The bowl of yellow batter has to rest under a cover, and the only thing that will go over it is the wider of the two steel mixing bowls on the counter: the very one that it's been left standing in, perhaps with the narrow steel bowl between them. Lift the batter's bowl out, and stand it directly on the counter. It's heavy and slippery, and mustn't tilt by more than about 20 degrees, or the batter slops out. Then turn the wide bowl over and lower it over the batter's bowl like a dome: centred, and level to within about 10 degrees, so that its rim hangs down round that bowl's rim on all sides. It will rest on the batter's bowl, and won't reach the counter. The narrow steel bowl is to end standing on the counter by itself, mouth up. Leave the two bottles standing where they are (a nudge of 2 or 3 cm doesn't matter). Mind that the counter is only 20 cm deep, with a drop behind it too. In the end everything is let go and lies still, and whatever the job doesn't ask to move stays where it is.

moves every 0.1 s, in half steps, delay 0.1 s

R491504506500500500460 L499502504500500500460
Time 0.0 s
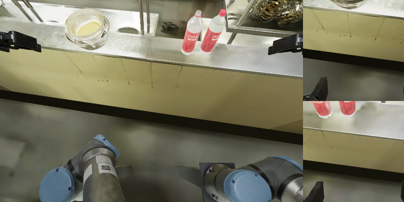C567 R590588324501587549600499499088 L404588328500587549600500499087

R480506512500500502460 L496504509500500500460
R453516530502500502460 L490510524500500498460
R435522541505502503460 L488516533500500498460
R402534560505502503471 L483524550499502496470
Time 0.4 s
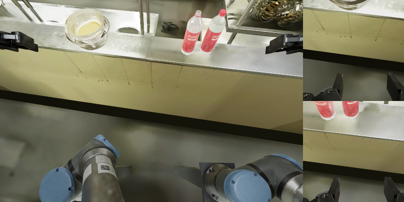C567 R583590328500586550600500498048 L402589332501587549600500499044

R385538571505502505477 L479526559499502496479
R369544580505502505491 L472534577499502496494
R367544581507504505500 L468534586501502496500
R365544581507504505500 L465540592
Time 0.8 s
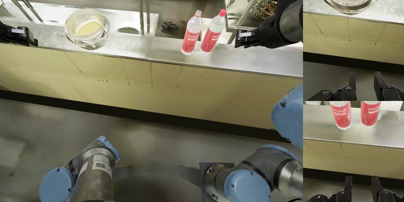C567 R561597341498584554600504497025 L398595344503587549600498498024

R365544581507502505500 L463540595501502494500
R365546583507502507500 L466542598501502494500
R363544584507502507500 L464542599501502494500
R363542584507504507500 L466542598499502494500
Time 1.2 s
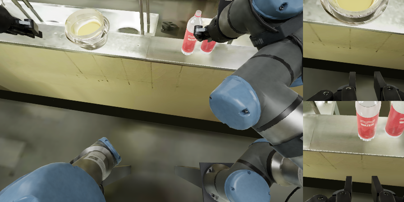C567 R540604354497582557600507495025 L392602359507587549600494497024

R365542583507502505500 L464542599499502494500
R365542583507502505500 L464542599501502494500
R363542584507502507500 L464542599501502496500
R363542582507504507500 L464542599501502494500
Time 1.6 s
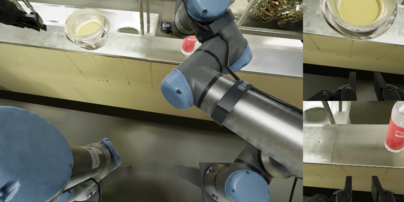C567 R516612370495579561599511494025 L385609377510587549599491496024

R363544582507504507500 L464544599499502494500
R363542582507502505500 L464544599501502494500
R363542584507502505500 L466542598501504496500
R363544584507502505500 L466542598501504494500
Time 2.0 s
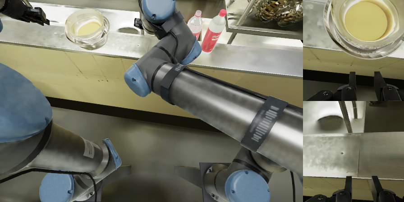C567 R491619384493576564599515493025 L379617394514586549599487494024

R365546583507504507500 L466542598499502494500
R363544582507502507500 L464544599499502494500
R363544582507502507500 L464544599
R363544582507502505500 L465544594501502494500
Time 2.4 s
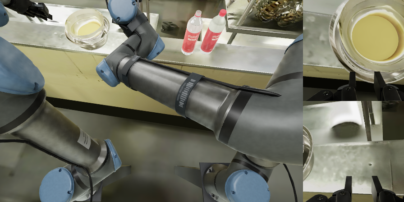C567 R464628401491572568598520492025 L371626414518586548598484493024

R365544583507504505500 L467542594501502494500
R367542581507504505500 L471536583501502494500
R370544578505502507500 L474532574
R388540564505502505500 L480526557499502496500
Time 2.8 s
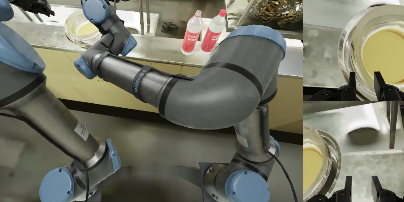C567 R440635416490569572597523491025 L366632430521585548598481492024

R407532555505502503500 L484522546
R437524535 L490516531
R458516524 L492512520
R482510510 L498506511
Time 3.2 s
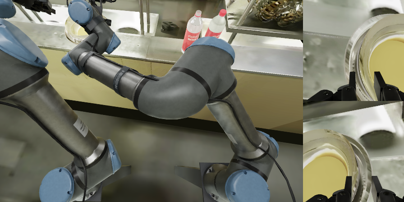C567 R427640424490567573596525491025 L364635436522585548597479491024

R491504504 L499504504
hold
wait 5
R499508506500500502500 L503508504
R498514513 L505516507
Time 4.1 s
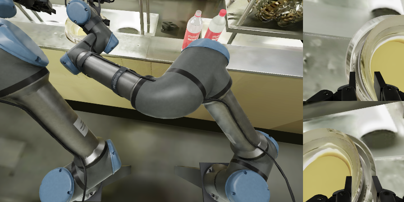C567 R426641425490567573596525491025 L363636437523585548597479491024

R494532530 L512540518
R494544544 L517560523
R492554553 L522572528502500498500
R491554551502500502500 L522572528
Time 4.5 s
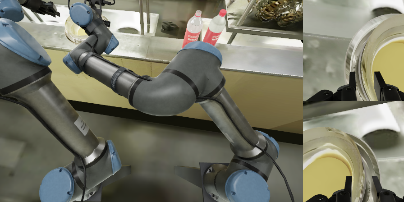C567 R424647430489567573596526491025 L365643440522585548597479491024

R494544544 L519558525
R497536535 L514548522
R500526531 L510536518
R498526531 L510534520
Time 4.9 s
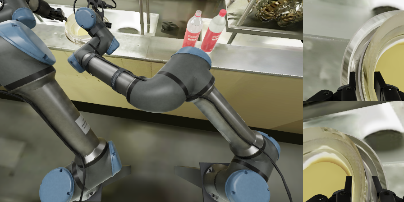C567 R422655438489566574596527491025 L368654445523584549597479491024

R499524527 L509528517
R500520522 L507522515
R502512512500500498476 L504512509500500500476
R503504507500500498476 L503504506500500500476
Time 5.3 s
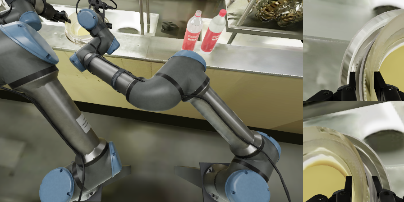C567 R422658441489566574596526491024 L369658447523584549597479491023

R502500502500500500477 L502502500500500500478
R507502505500500500485 L493502497500500500486
R507502505500500500485 L494502499500500500486
R507502505500500498485 L493502497500500500486
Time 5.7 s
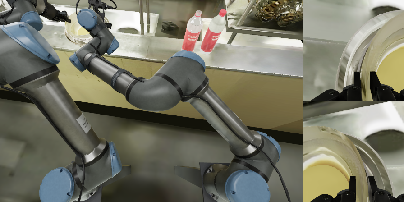C567 R421658441488566574596527492016 L370658448524584549597478490013

R507502503 L494502499
R507502505 L494502499
R507502503 L494502499
R507502503 L494502499
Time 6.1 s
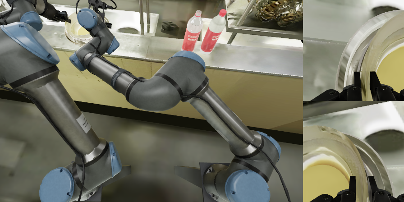C567 R421658441488567574596526492016 L370658448524584549597478490013

R507502503 L496500499
R507502503 L496500499
R507502503 L494502499
R507502503 L494502499
R507502503 L494500499
R507502503 L494500499
R507502503 L496502499
R507502503 L496502499
R507490503 L494490499
R507478503 L494478499
R507446503 L493444497
R507414505 L494412499
R509388504 L496388501501498504490
R511386504500502502490 L498384500
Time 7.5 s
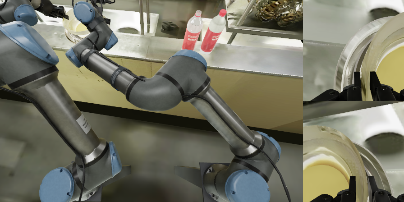C567 R421650441489567573596525491016 L370650447524584548597477490013

R542396498 L529394494
R570406493 L559406489
R617444485 L606444479
R637468482 L626470476
